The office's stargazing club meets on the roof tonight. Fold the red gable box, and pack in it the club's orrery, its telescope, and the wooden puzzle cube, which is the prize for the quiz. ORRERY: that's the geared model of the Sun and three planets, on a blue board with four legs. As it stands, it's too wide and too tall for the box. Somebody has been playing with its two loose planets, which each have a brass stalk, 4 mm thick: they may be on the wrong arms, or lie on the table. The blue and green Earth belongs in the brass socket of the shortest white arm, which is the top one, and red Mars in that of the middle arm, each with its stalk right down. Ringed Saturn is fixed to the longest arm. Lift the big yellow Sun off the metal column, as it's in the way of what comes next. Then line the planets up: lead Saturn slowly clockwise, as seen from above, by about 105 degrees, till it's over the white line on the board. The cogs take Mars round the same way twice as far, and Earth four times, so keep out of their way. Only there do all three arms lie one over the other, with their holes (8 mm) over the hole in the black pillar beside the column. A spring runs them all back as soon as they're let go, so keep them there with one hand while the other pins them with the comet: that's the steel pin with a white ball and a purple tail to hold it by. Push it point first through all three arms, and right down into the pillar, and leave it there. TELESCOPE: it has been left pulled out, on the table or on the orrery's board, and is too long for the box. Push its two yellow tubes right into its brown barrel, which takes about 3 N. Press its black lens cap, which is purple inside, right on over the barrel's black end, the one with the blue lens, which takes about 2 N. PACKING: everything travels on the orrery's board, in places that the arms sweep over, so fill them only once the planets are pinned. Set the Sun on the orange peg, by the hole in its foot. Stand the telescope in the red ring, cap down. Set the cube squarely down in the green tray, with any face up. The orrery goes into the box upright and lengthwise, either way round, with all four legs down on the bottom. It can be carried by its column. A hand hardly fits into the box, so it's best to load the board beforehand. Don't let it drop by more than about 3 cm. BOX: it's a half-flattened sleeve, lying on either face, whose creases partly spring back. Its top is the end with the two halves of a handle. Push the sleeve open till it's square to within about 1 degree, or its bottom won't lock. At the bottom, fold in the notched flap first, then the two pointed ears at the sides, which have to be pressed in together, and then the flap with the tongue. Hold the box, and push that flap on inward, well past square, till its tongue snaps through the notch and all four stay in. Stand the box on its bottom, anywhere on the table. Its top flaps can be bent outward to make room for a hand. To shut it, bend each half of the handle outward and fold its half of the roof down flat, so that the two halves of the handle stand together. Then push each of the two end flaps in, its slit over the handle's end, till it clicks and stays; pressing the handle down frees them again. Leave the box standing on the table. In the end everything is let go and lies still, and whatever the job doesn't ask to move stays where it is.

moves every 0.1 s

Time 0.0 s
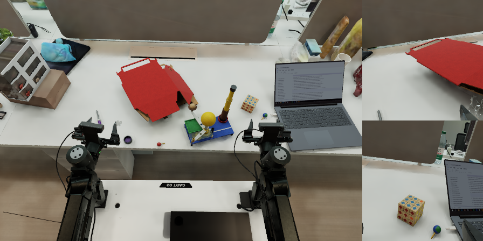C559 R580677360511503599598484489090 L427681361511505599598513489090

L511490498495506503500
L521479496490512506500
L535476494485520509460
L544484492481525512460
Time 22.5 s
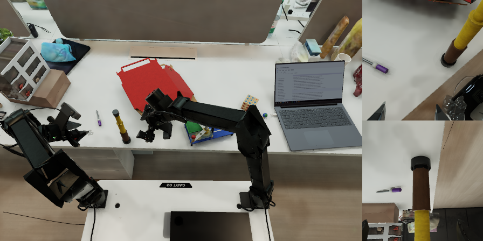C559 R460693359433574505490498401082 L410682353546571553576500434045

R554454501499506493500 L519457503495498504500
R558462500498507492500 L528449502492497506500
R561464500499508492500 L532454501488495506500
R563467500499508492500 L540462503484493509500
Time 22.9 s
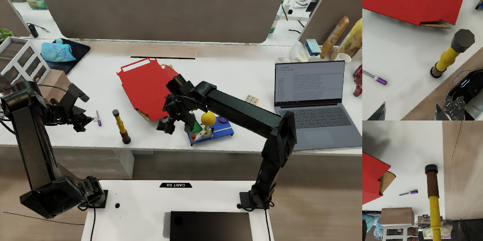C559 R483679360443582510478497402083 L422662355540579546574502433045

R564472500498508491500 L547469505482491511500
R566477500498508490500 L542494505484490511500
R566479500498508491500 L534516506486489511500
R567486500499508491500 L515516506492491508500
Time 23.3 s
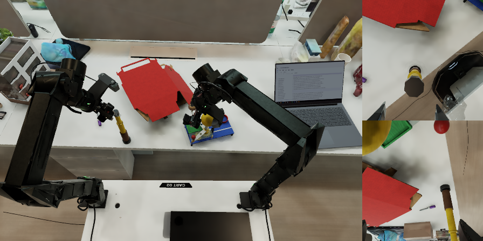C559 R510672361457589513465497406083 L440660357528591530577498436045

R567492500499508490500 L501506506499493504500
R560501500499507491500 L495500504502496502500
R553507500499506492500 L496499504502498502500
R529504500500502496500 L497500504502498502500
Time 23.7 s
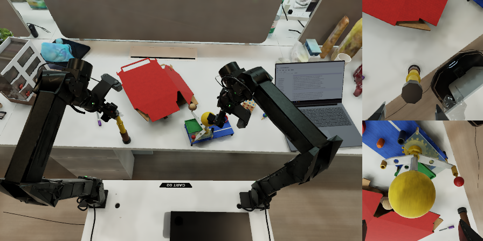C559 R532674362470594514455499411083 L440661357526592530579498439045

R509498500 L497500504502498502500
R498495500502498502500 L498500503
R498495500
R498495500
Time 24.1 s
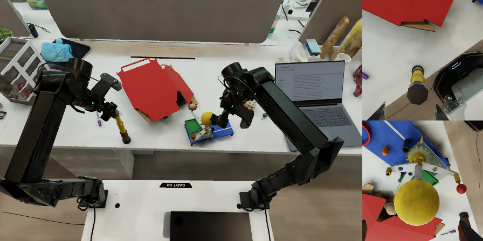C559 R534674362471595514455500411083 L439661358524592532580500440045

R497494500
R497496501
R498497501
R499497501
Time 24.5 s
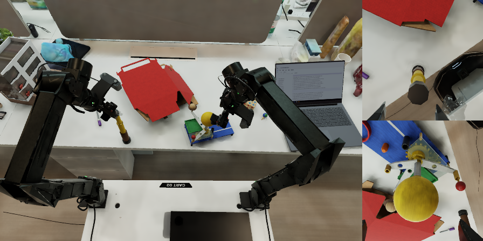C559 R533674362470594515456500410083 L439661358524592532580500440045

R499498501
hold
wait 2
R498505501 L505507501
R496509501 L509514503
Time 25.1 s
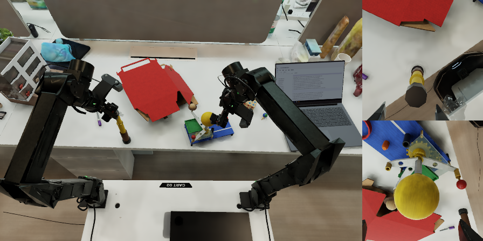C559 R533674362469594516456501410083 L440663358524592532580500440045

R493517502 L509515505
R492521504 L506511506
R493520505 L504508504
R496512503 L502504502
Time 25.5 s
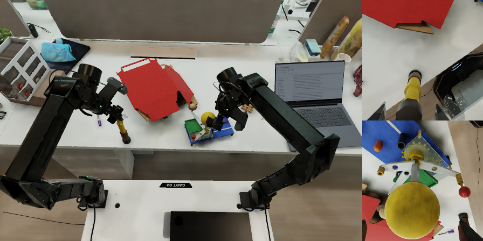C559 R530680363468594515457500410083 L443667359524592532580500440045

R497510502 L501501501500500500465
R498511502 L500500501500500500465
R498512502 L500500501500501500479
R498511502 L500500501500501500489
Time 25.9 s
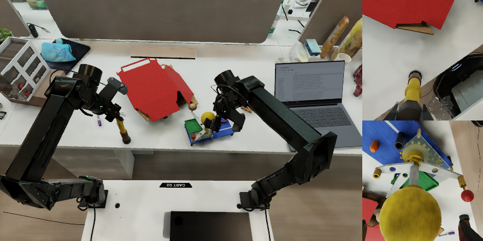C559 R528683363468593515457500410083 L443667360524592532580500440022

R499508502 L501500500500501500489
R500507502 L501500500500501500489
R500509501
R499510501
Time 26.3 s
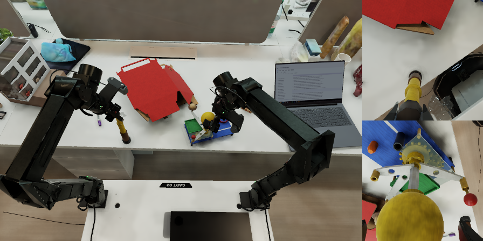C559 R528686364468593515457500410083 L443667360524592532580500440022

R499508501
R501505501499501499469
R502503500499501499469
R502503500499501499482
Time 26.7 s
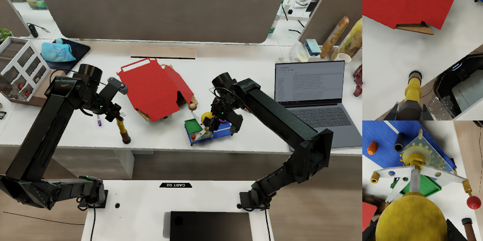C559 R527687364468594516457501410059 L443667360524592532580500440022

R501502499499501499494
R501502499499501500494
R501502499499501499494
R501502499499500499504
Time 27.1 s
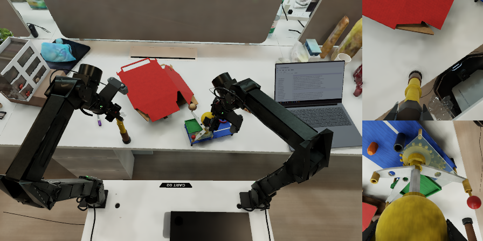C559 R527687364469594516456500410059 L443667360524592532580500440021

R501502499
R501502499
R501502499
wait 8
R500497499 L500505500
R501492499 L500509500
R501481499 L500517500
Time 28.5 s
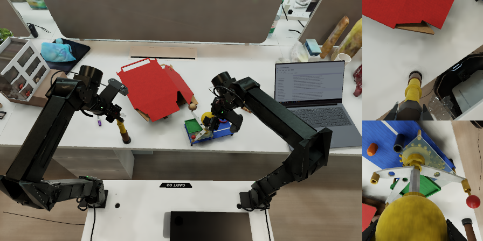C559 R527685364469594514456499410059 L443670360524592532580501440021

R500470499 L500522500
R508471515501504501500 L500525501
R516477533501508501500 L500526500
R522494547501511500500 L500525500
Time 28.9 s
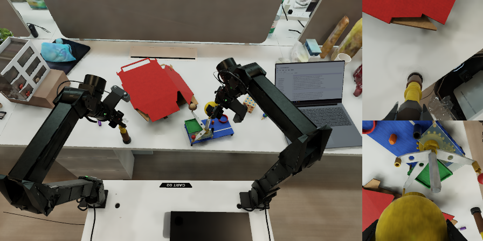C559 R531677372471594516449499414059 L443679360524592532580501440021

R522507551502511500500 L500524500
R522521553502511501500 L500524500
R521527556504511501500 L500524500
R518533552504510501500 L500524500
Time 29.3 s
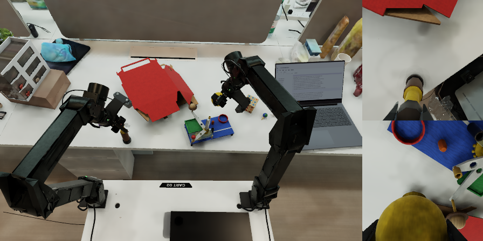C559 R541688391475595518437498422059 L442688360524592532580501440021

R516535549504509502500 L500523500
R514538544504508502500 L500522500
R513541540504508501500 L500522499
R509540531504506501500 L500519499
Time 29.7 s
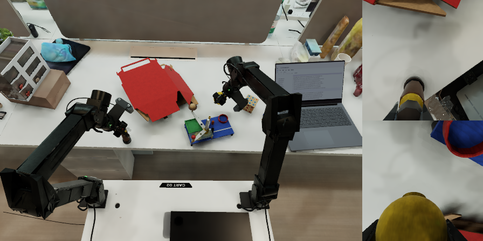C559 R546707405476595521429498429059 L442696360524592532580501440021

R505539524504505501500 L501517499
R502524516505503501500 L501515499
R501512511505501501500 L500513500
R500500509504500501490 L499512497
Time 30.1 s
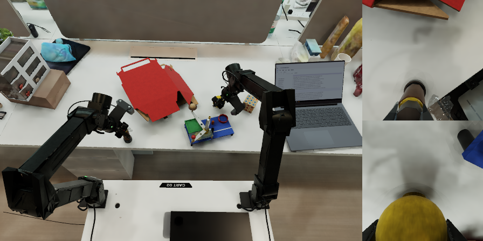C559 R547716408476594523428498431059 L443698361526590535580501440021

R500499507503500500504 L498511495497500502490
R501499505 L497511494496500502490
R501499505 L496511494496499502490
R501499505 L496510494496499502490
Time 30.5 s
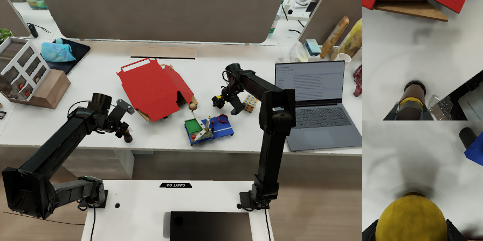C559 R547716409475594524427498431059 L443698362526590536580501439021

R501499505 L496510493496500502490
R501499504 L497510493496500502490
R501500502 L497511493496500502490
L496511493496500503490
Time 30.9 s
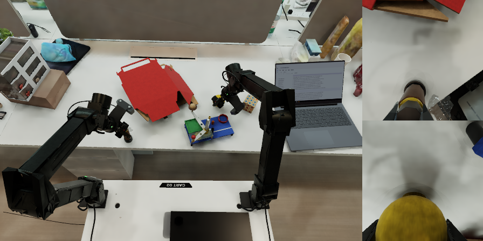C559 R547716409475594525427499431059 L443698362526590536580501439022

L496511493496500503490
R501499501501501500519 L496509494496499503522
R501500501500501500519 L496508495496499503522
R499498500500500500512 L496507494495499503514
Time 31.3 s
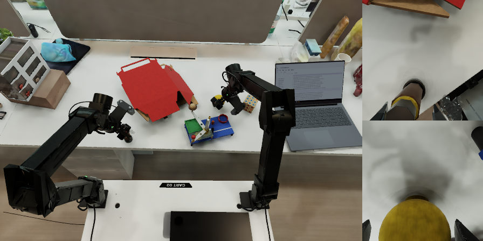C559 R548717410477594525427501432077 L443700361525591533580500439041

R498497500 L497501497497499502500
R501481496 L498492501
R503466493 L497488501
R512460491499502501500 L494477498
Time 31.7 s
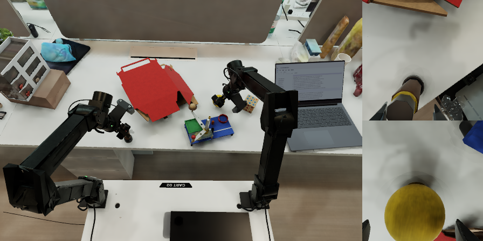C559 R548710409477594526427501432078 L443697361525592531580499440042

R519464489498503501500 L492468495
R540476483493509501468 L475470505500490501493
R556482480490513502468 L459478515500481501493
R565488478488517502481 L448491523500472502495
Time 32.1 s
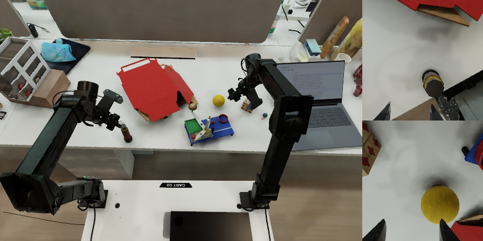C559 R566701404480596521418495444048 L432687364519591536589499454036

R564491477487518502500 L445500527500466501500
R565498476485521503500 L450512526500464501500
R566506475482525504500 L457519523502464501500
R556517477479529504500 L466535518502463501500
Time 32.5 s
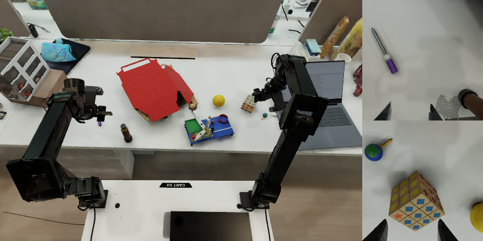C559 R593700397482598509405485473046 L416693373503592540600499496035

R547522480479531504500 L470546515502461502500
R528531485480529504500 L479549511502465502500
R515537489481528504500 L486545509503470502500
R505524494488518502500 L492525507503482502500
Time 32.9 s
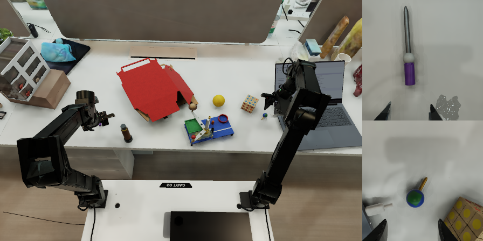C559 R604713393479597492403480512046 L410712375487592536594500534035

R500508496495508501500 L493506505503491502500
R499497498 L494497504503497502500
R499497498 L495498501501498502500
R499497498 L496498500
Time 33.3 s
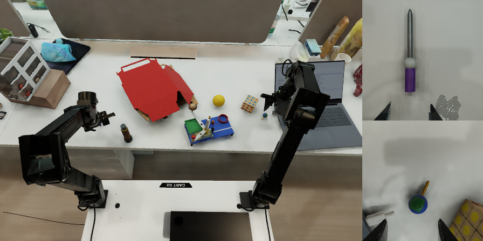C559 R604714393478597491403480516046 L409713376486592538593499537035

R498498497 L496499500
R498498498 L497499500
R499498499 L498499500
hold
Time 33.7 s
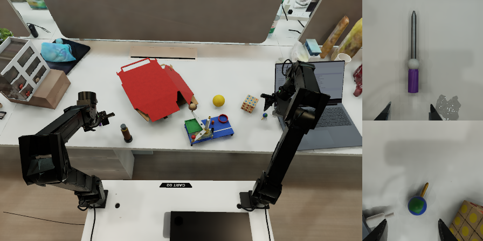C559 R604713392478597490403480516046 L409712376484591538592500538035

hold
hold
hold
R498505500500500500488
R496510499500499500488
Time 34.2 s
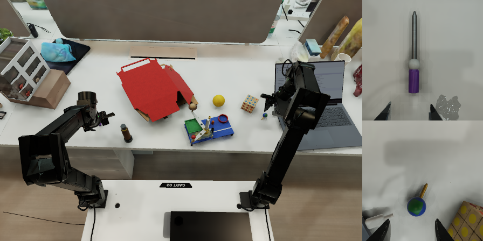C559 R604714392478597490404480517038 L408712376484591538592500538035

R497509499500499500493
R497508501
R497508501
R497509500
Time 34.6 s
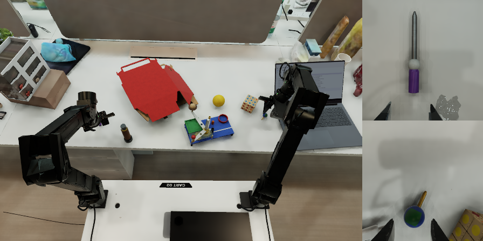C559 R602717391478597490403479516034 L408712376484591538592500538035

R498509500
R498509501500499500500
R498506501
R498506500
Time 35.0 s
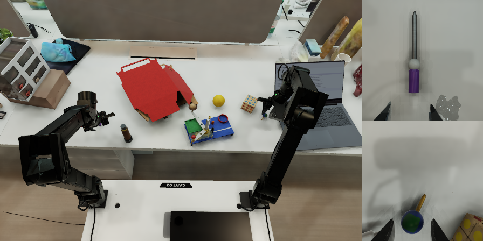C559 R602719391478597490403480515034 L408712376484591538592500538035

R499508499
R499506500500499500482
R499505501500499500482
R499504500500499500490
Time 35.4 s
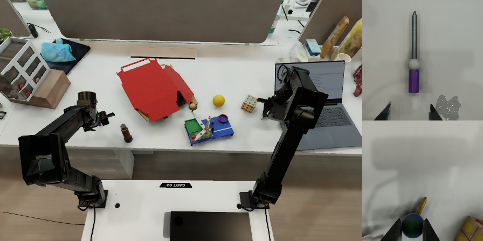C559 R602720391478597490403480515021 L408712376484591538592500538035

R499504500500499500495
R499504500500499500495
R499504500500499500495
R499503500500500500505
R500503500
R499503500
R499503500
R499503500
R500503500
R500503500
R499503500
R499503500
R500503500
R500497500
R499492500
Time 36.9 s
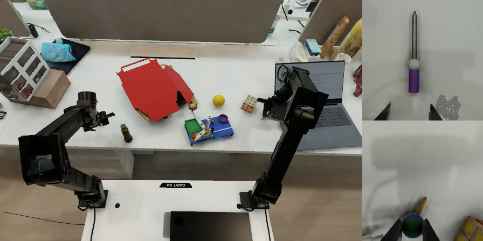C559 R602719391478597491403480515021 L408712376484591538592500538035

R493481499503496501500
R488471497506492501500
R475459494515484503500
R463455492521477504500
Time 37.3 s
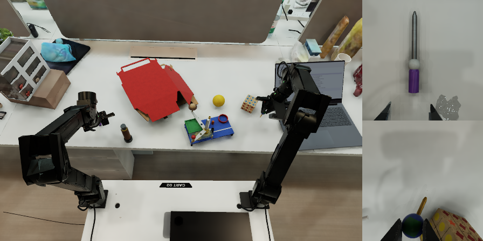C559 R595709389476597499403476499021 L408712376484591538592500538035

R458458494525472504500
R458463496527471504500
R459470496527472504500
R458472497527472504500
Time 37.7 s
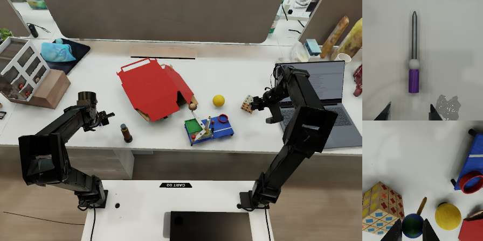C559 R578696385467592519412477458021 L408712376484591538592500538035

R459476498527473504500
R461479497526474504500
R461481497526473504500
R458481497527472505500
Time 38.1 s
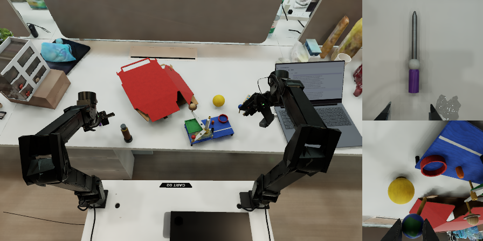C559 R562690382452581533434491426021 L408712376484591538592500538035

R457483497528472505500
R457485496529472505500
R457490496530472504500
R456494497530472505500
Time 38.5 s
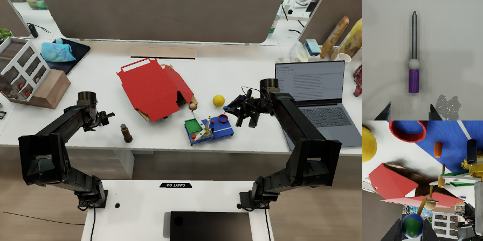C559 R545688379434566536464515408021 L408712376484591538592500538035

R458499497529473505500
R461502498528474505500
R474505500520483503500
R486509503513490502500
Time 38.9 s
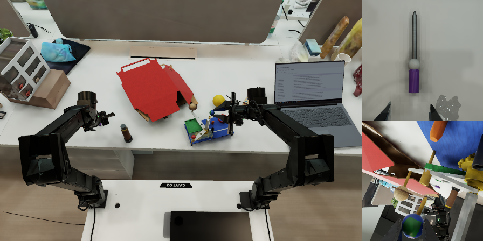C559 R533692376421553531488537408021 L408712376484591538592500538035

R495504504507496501500
R498498504505498501500
R499494504504499501500
R499495503503499501500
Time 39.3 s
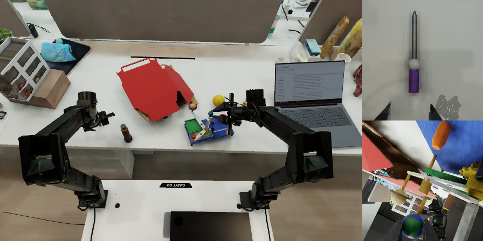C559 R532694377421552532490540409021 L408712376484591538592500538035

R499495502
R499495502
R500496502
R500497502
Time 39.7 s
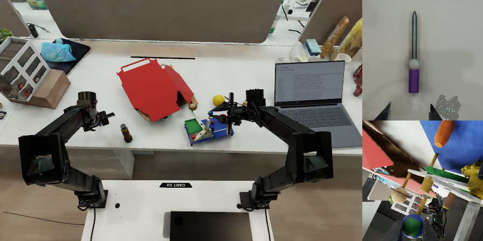C559 R532693377420551532490541409021 L408712376484591538592500538035

R501498502
R500498501
hold
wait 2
R500502502
